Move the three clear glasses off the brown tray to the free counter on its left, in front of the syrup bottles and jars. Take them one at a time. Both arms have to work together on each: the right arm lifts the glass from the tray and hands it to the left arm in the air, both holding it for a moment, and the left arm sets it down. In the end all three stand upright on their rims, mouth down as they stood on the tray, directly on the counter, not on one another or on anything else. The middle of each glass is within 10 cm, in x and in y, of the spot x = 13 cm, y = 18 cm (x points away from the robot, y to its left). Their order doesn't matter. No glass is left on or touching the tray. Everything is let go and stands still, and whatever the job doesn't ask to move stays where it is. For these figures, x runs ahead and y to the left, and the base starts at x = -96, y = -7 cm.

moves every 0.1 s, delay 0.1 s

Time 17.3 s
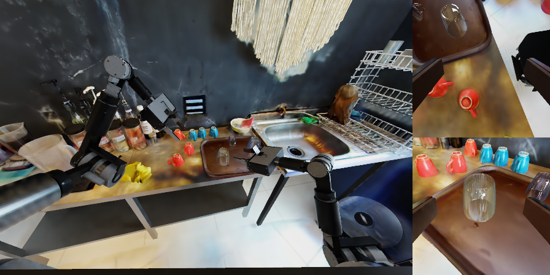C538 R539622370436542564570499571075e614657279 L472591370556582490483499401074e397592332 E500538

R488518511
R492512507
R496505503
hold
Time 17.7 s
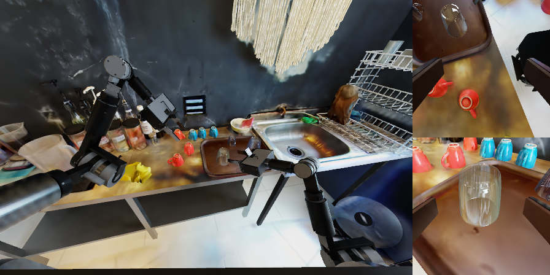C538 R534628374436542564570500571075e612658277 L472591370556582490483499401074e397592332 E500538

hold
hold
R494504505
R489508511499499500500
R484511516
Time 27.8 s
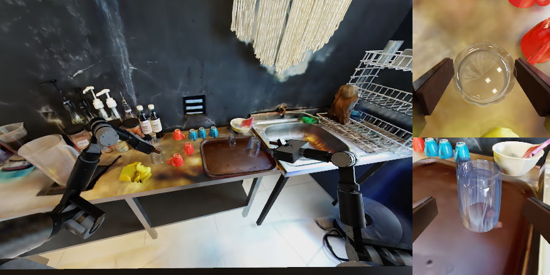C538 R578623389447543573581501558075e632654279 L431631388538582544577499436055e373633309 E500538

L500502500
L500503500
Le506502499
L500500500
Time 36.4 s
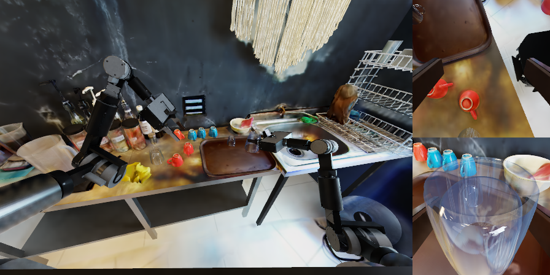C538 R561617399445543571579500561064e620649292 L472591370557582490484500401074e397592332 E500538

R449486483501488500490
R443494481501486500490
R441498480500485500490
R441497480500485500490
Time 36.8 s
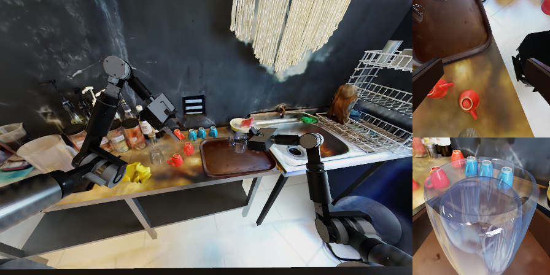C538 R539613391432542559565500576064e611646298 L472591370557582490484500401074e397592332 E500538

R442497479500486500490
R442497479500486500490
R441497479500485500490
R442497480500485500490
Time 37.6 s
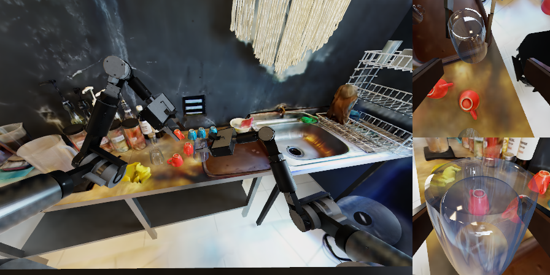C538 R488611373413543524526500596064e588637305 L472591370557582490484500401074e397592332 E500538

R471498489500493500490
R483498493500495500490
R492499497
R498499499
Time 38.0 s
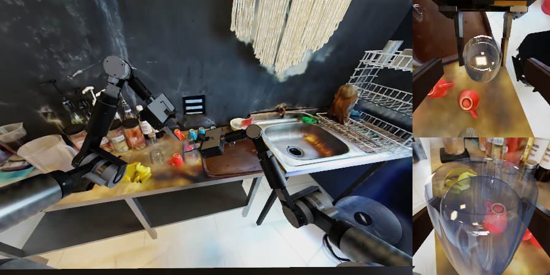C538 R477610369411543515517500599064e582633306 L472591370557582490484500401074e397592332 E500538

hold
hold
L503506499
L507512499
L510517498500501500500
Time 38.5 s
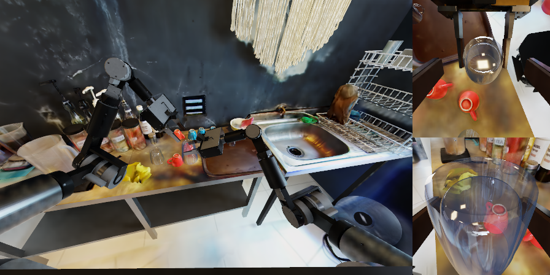C538 R477610369411543515517500599064e582633306 L473593370557582490484500401074e398594332 E500538

L513521497
L512519497
L510516498e497506498
L508512499e494503500
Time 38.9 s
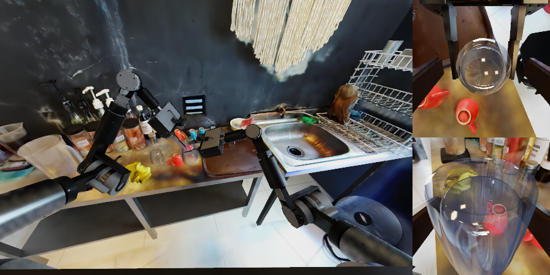C538 R477610369411543515517500599064e582633306 L478601369557582490483500401074e400599330 E500538

L505510499
L503505499500500501460
L501501499500500501460
L500500500500500500460
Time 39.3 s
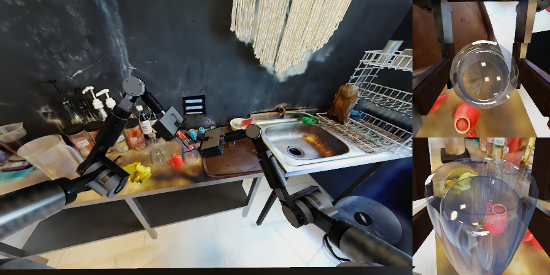C538 R477610369411543515517500599064e582633306 L480604369556582490483500402058e399600330 E500538

L500500500500500500460
L500500500500500500460
hold
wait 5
R500500500500500500514
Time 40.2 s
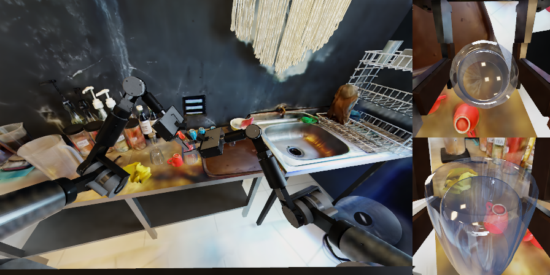C538 R477610369411543515517500599064e582633306 L480604369556582490483500402058e399600330 E500538

R500500500500500500511
R500499500500500500506
hold
hold
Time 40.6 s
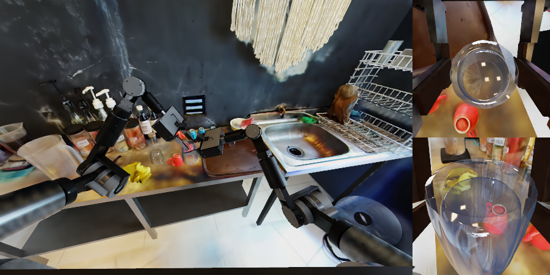C538 R477610369411543515517500599075e582633306 L480605369556582490483500402058e398600330 E500538

hold
R508496499 L491499502
R515493497 L482499504
R527490499500502500500 L470498512500494500490
R537488501500504500500 L461498520500488500490
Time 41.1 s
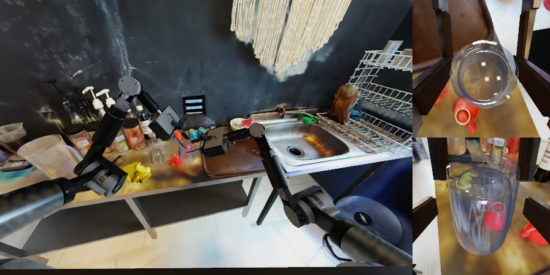C538 R482608368411543515517500599075e585634306 L475604370556582491485500401058e395601330 E500538

R545496511500509500500 L464497527500482500490
R551504521500514501500 L468496532500477500490
R551508525500517500500 L471496532500477500490
R550511526500518500500 L472496532500477500490
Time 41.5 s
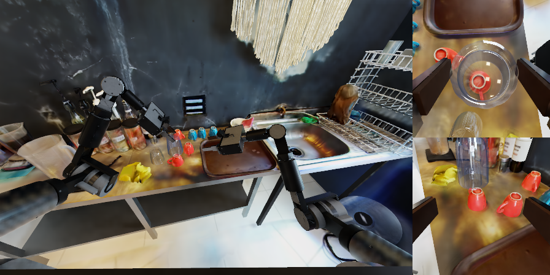C538 R502607375414542530533500594075e595639305 L459603383557582508514500401058e386602329 E500538

R550511526500517500500 L473496532500476500490
R551512527499517500500 L473496532500476500490
R551511527500518500500 L472496531501477500490
R550511526500518500500 L472497531501477500490
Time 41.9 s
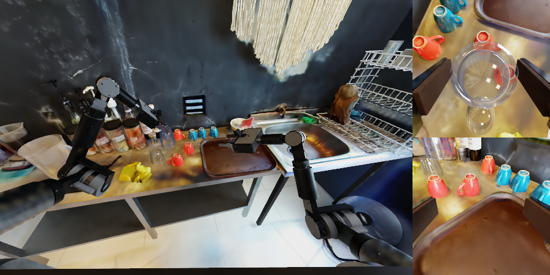C538 R524612387426542552558500582075e605644299 L447601397550582528550500413058e382603329 E500538

R548513526500517500500 L475503529500478500490
R546514526500517500500 L477508526500480500490e504506498
R535521526499515500500 L483524519500484500490e505518492
R525527526499513500500 L491539512499487499490
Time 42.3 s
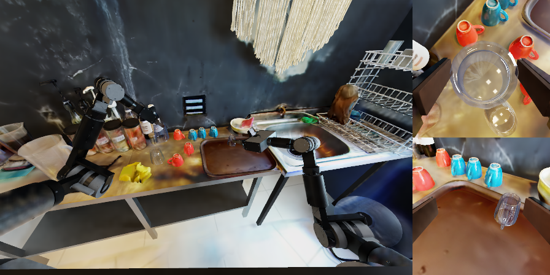C538 R544618399442542570577500564075e611649294 L436604410538582544575500434058e381606328 E500538

R513531522500511500500 L495541505499492500490
R502534519500508500500 L499537500500496500490
R498526513499504500500 L500527499
R496517507 L500520499
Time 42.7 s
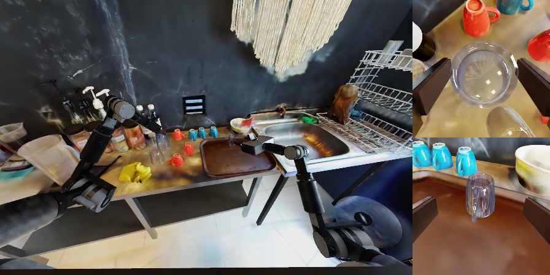C538 R549631409453542578586500551075e609652289 L434620412533581548582500443058e381616322 E500538

R498508503 L500510500
R500502500 L500502499
hold
hold
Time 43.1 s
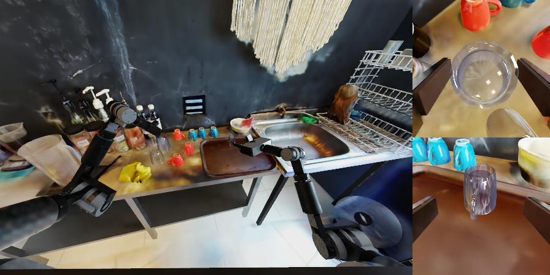C538 R548634410454542578586500551075e608653288 L434624412533581547582500443058e381619321 E500538

L500501500
L500502500
L500502500
L500502500
L500502500
L500502500
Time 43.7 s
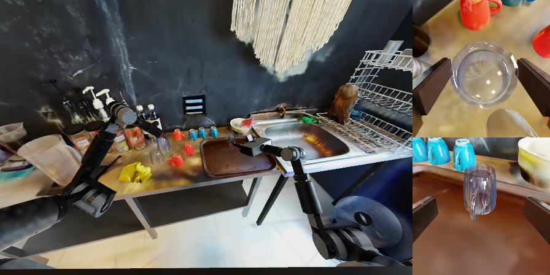C538 R548634410454542578586500551075e608653288 L434625412533582547582499443058e381620320 E500538

hold
L500501500
L500502500
L500502500
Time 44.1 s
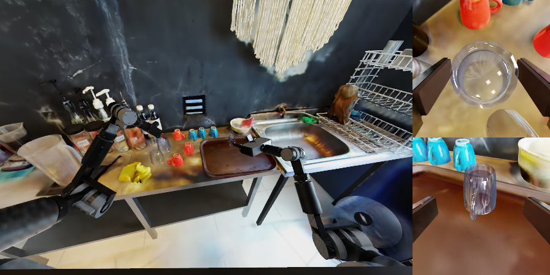C538 R548634410454542578586500551075e608653288 L434626412533582547582499443058e381620320 E500538

L500502500
L500502500
L500500500
hold
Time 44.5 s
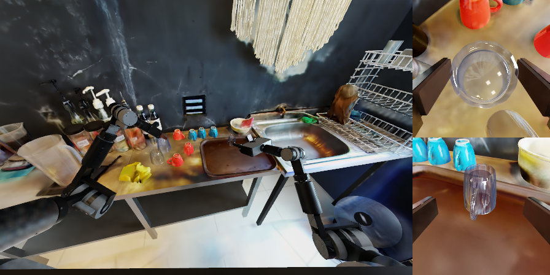C538 R548634410454542578586500551075e608652288 L435626412533581548582500443058e381620320 E500538

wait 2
R495503507500501500500 L500500500500500500517
R491507514 L500500500500500500517
R487510519 L500500500500500500509
R485512524
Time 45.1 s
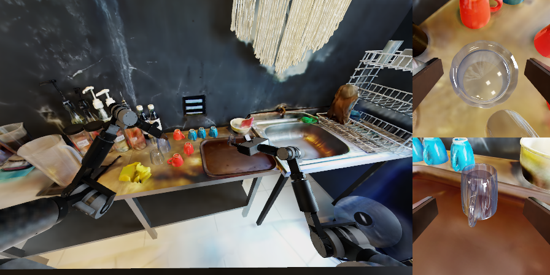C538 R546637414454542578587500550075e606651290 L434626412533581548582500443075e381620320 E500538

R487511522 L498493497
R489509518 L496486495
R491507514 L495477493
R493505511 L493471491
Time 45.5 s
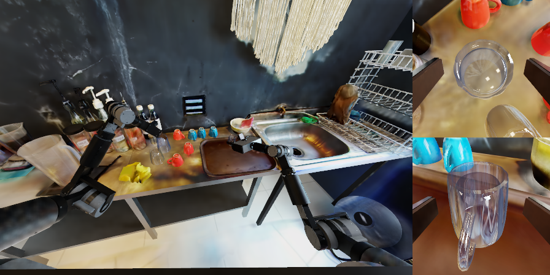C538 R541641423455542578587500550075e602648294 L433622410533582547582500443074e380619321 E500538

R496502505 L494468492
L495467493
L496474496
L498482498
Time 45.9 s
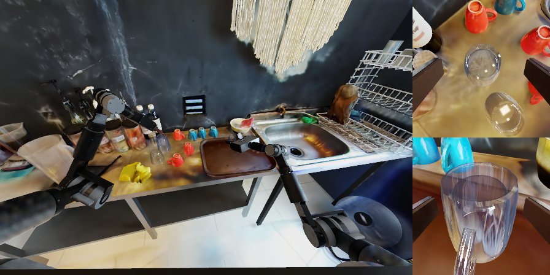C538 R539642425454542578586500550075e601647295 L431610406533582547582500443074e380613324 E500538

R500499500500501500460 L499491499
R500500500500501500460 L500497500
R500500500500500500460
R500500500500500500460
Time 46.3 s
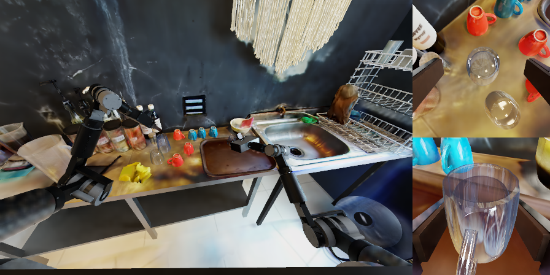C538 R539642425455542579587500550048e601647295 L430606406533582547582500443074e380611325 E500538

R500500500500500500460
R500500500500500500460
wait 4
R500490500 L505496496500504500500
R500481500 L509492492500507500500
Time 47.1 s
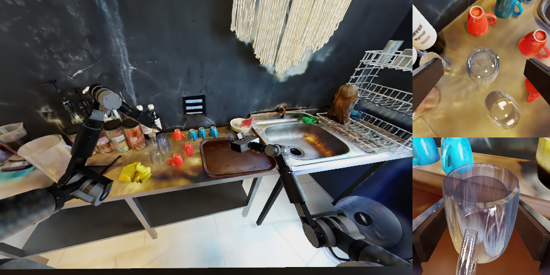C538 R539642425455542578587500550048e601647296 L431606405534582547581500442074e380610325 E500538

R500466501 L516486486500512500500
R500455501 L523482481500517500500
R494451496501498500490 L527481478500521500500
R487452490501495500490 L529482476501523500500
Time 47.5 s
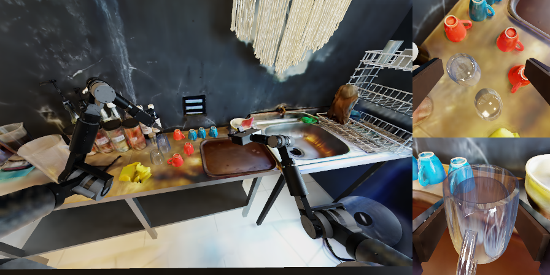C538 R539627424454543578586500550047e600643301 L439600398543582538566499425074e381606327 E500538

R474465479501490500490 L530484475501523500500
R463478470501486500490 L531487474500523500500
R458488464500483500490 L531490474500523500500
R455493460500482501490 L530492474500524500500
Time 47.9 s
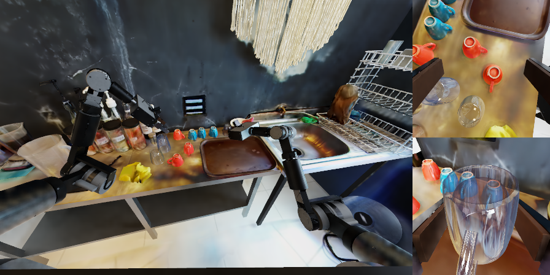C538 R526615413441543569576500565047e597639305 L453594387554581520535500406074e386600330 E500538

R454495460501482500490 L530493474500524500500
R453496460500482500490 L530495475500523500500
R453495460500482500490 L526497478500520500500
R454495460501481500490 L522498481500517501500
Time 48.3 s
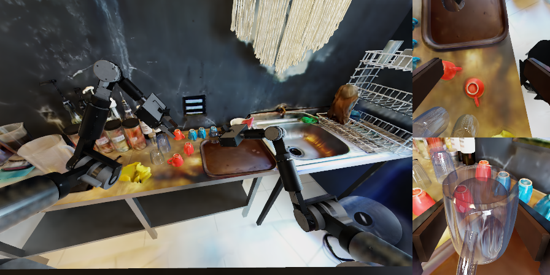C538 R505613395424543549555500584047e593638304 L466592375558581500499500400074e392595332 E500538

R454495459500481500490 L516499486500512501500
R454495460500482500490 L511499491500507500500
R460495466500485501490 L505500496500504500500
R466496471500487500490
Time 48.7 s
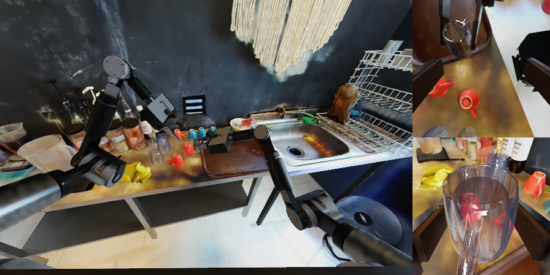C538 R485611378413542526529500596047e585635305 L472591370557582490483500401074e397592332 E500538

R477496479501491500490
R486496487500494500490
R493499494500497500490
R498498499
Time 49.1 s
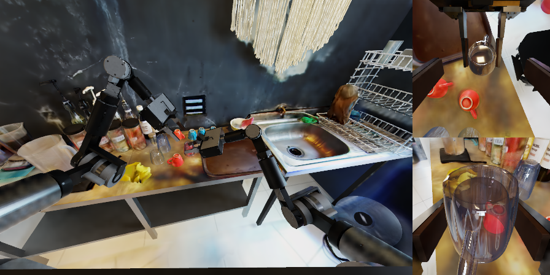C538 R477610370411543515517500598047e581633306 L472591370556582490483500401074e397592332 E500538

Re504499502
Re505499503
hold
hold
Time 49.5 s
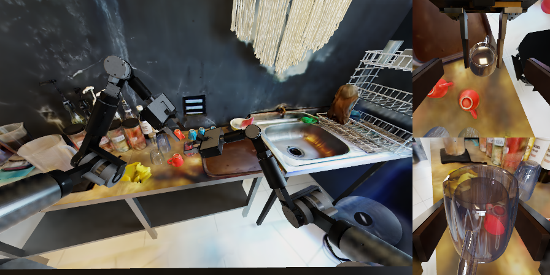C538 R476610369411542515517500599047e582633306 L472591370556582490483500401074e397592332 E500538

hold
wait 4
L503506499
L506512499
L510517498
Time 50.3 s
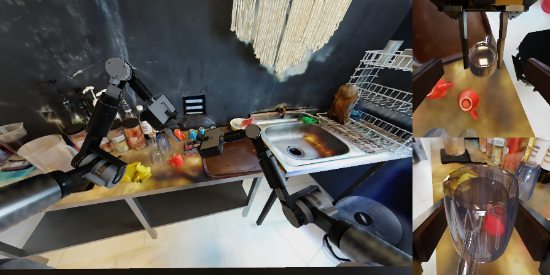C538 R476610369411542515517500599047e582633306 L473593370556582490483500401074e397593332 E500538

L512521498
L511519498
L510515498
L508512498e495507498
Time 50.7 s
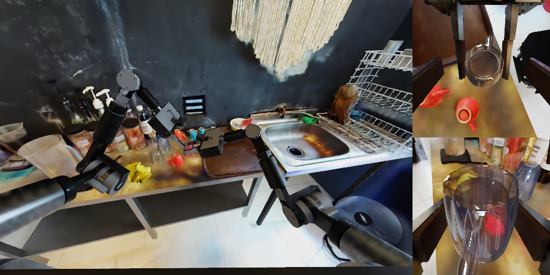C538 R476610369411542515517500599047e582633306 L478601369556582490483500401074e399598330 E500538

L507510498e493504499
L502505499500499500460
L500501500500499499460
L500500500500500500460
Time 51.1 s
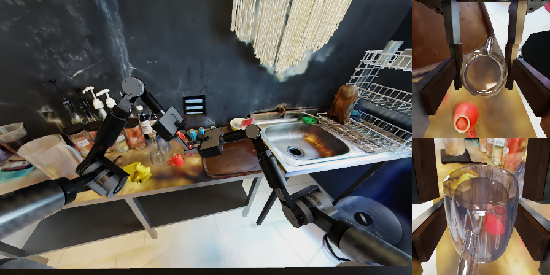C538 R476610369411542515517500599047e582633306 L480604369557582490483500401046e398600330 E500538

L500500500500500500460
L500500500500500500461
L500500500500500500461
hold
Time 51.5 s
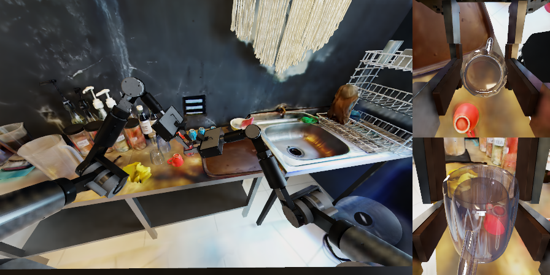C538 R476610369411542515517500599047e582633306 L480604369557582490483500401040e398600330 E500538

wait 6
R500500500500500500527
R500500500500500500527
R500500500500500500517
hold
